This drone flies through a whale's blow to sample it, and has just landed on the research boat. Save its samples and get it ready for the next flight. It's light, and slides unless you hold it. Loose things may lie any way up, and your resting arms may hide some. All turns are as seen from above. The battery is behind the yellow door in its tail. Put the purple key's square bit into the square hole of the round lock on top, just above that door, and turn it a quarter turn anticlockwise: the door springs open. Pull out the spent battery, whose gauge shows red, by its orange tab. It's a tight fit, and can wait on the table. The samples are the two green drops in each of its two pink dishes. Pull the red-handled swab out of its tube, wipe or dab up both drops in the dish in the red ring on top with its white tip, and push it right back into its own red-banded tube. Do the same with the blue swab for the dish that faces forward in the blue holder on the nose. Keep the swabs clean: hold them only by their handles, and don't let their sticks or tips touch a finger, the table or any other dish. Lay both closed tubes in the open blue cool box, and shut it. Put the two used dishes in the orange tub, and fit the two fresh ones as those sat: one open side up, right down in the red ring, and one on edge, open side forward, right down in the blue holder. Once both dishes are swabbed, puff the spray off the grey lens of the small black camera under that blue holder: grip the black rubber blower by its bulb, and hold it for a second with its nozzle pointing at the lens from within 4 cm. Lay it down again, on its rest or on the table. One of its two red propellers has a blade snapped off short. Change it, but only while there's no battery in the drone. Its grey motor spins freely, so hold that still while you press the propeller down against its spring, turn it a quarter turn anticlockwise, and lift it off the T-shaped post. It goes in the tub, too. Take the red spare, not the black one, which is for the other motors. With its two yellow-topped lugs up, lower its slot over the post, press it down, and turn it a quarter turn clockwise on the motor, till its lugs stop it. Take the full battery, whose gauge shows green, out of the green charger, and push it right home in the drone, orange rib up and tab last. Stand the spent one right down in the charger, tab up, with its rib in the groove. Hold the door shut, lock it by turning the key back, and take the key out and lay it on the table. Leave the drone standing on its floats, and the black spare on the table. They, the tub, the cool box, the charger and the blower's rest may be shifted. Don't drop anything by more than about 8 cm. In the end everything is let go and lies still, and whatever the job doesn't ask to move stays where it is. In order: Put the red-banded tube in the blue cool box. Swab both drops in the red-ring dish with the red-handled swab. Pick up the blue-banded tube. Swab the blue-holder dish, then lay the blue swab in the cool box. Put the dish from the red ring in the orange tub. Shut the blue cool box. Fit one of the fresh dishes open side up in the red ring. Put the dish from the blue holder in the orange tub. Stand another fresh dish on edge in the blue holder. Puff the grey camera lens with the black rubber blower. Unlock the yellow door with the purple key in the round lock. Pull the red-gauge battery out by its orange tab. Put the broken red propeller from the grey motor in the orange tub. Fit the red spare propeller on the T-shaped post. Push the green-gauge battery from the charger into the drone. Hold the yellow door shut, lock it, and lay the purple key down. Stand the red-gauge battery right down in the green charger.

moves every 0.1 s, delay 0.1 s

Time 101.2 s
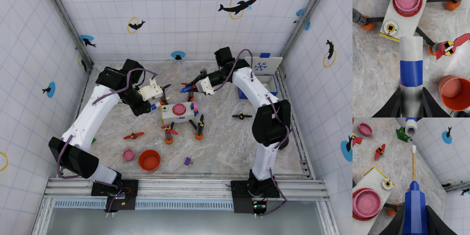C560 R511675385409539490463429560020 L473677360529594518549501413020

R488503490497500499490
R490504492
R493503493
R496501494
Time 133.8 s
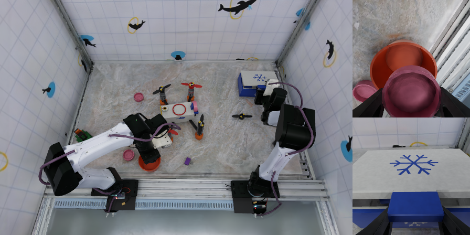C560 R611714412506537593600501494044 L474708321504600495547494412053

R496531485492497501500 L488508504505499506490
R496530485492497501500 L490506504505499506490
R496529485492497501500 L493503504504499504490
R496529485492497501500 L496502503503500502490
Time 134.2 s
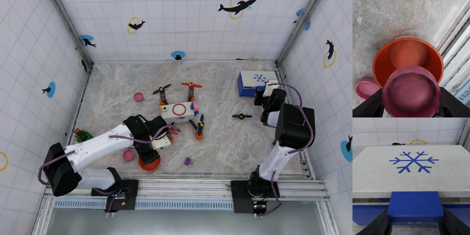C560 R611716412506538593600501494044 L472709322500600499548499412053

R496528486492497501500 L497501502
R496522487493498501500
R497514491495498500500
R497509494497498500500
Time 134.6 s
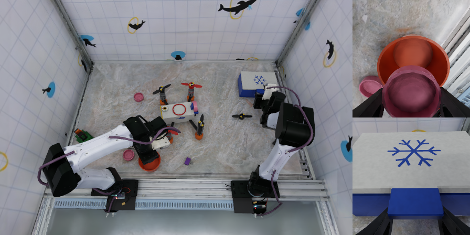C560 R611721409505541591600501494044 L471710322499600501548501412053

R497506496
R497505497
R497505498
R497505498
R497505498
R497505498
R497505498
R497504498
R498503498
R498503499
R498503499
R498503499
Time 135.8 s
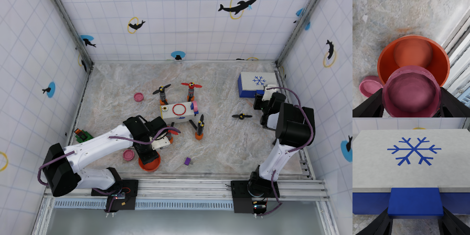C560 R611721409504542591600500495044 L471710322499600501548501412053

R498503499
R498503499
R498503499
R498503499
R498503499
R498503499
R498503499
R499503499
R499502499
R499502499
R499502499499500500518 L500508498
R500501499499500500518 L499516496
R503491506504501499510 L499522497
R509467520513502496500 L502523500
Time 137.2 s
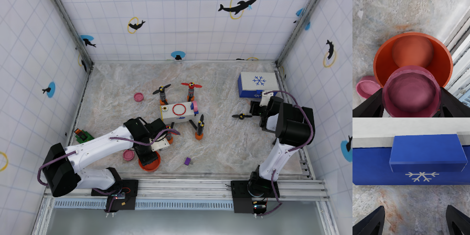C560 R608731403501554584600504497061 L469713321497600500548501412053

R509454513515502496500 L506523502
R509446504515502496500 L507524503
R507440495514502496500 L507522504
R506442484512502496500 L507520504
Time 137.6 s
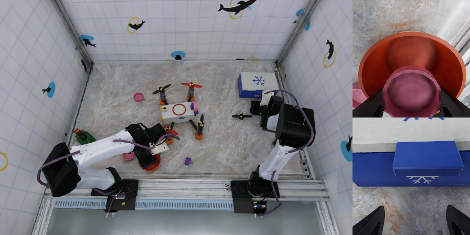C560 R608724403501550587600503497061 L469721320498600500548501412053

R505461487508502498500 L507514504
R504478493505501498500 L506509503
R504488499504501499500 L505504502500499500514
R504489500505501499500 L503504501499499501510
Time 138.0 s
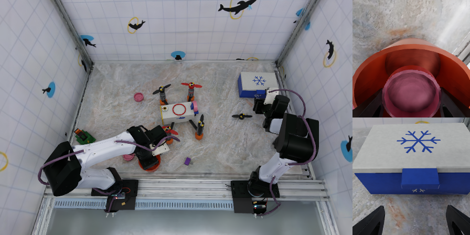C560 R608718399502548588600503496061 L470724321500600502548501412054

R504486501506501498500 L502504500499499501509
R505486501506502498500 L502503500
R504484503506501498500
R504483504507501498500
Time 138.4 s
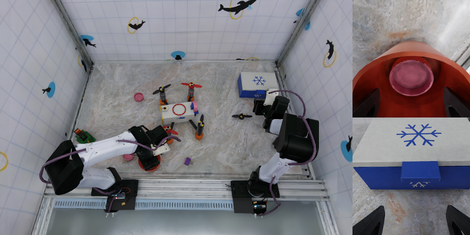C560 R608719398502548587600503496061 L470725321499600501548501412064

R504484504506501498500
R502489503504501498500
R501495502 L500484499
L500469499
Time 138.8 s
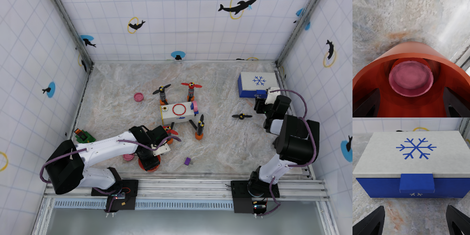C560 R609715399503543590600501496061 L470725321499600501548501412064

L500469500
L494466508501498499500
L485467514501496499500
L482463521502495499500
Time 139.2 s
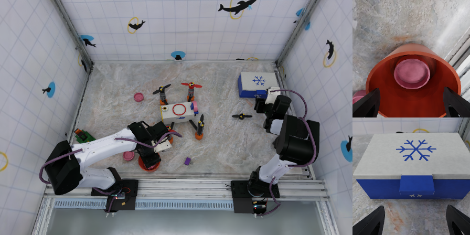C560 R609714400503543590600501496061 L471717324500600502551502414064

L483467529502496499500
L483474533501499500500
L483481537500500501500
L487489525
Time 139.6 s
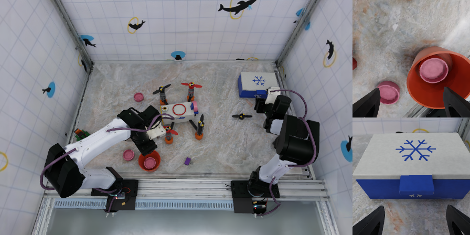C560 R609714399503543590600501496061 L468709334503600505558503419064

L489492526499503501505
L490493530500503500505
L489493540500501499500
L493494530
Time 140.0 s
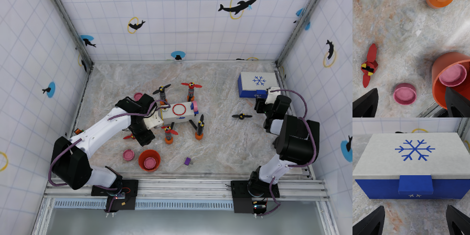C560 R610715399504543590600501495061 L465708344501600504560503420068

L495495531501502498500
L495495536502502497500
L493495546503501496500
L496496535503501496500
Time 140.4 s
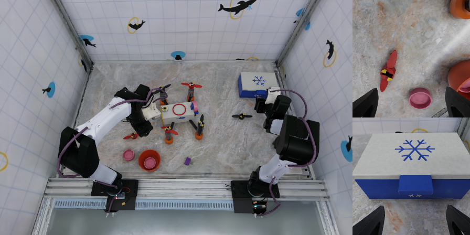C560 R610715399504543590600501495061 L462708355500600504562503422068

L496496535503502496507
L495496537503502496507
L491497547504500495500
L493498535503501496500
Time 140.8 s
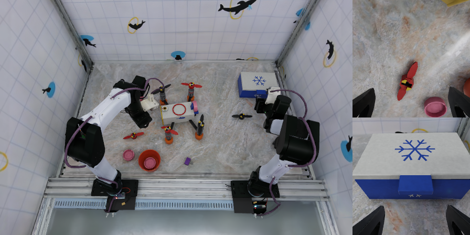C560 R610715399504543590600501495061 L460709366502600505564503423074

L493498535503502496500
L493498538504502495500
L490499546504500495500
L492500534504501495500
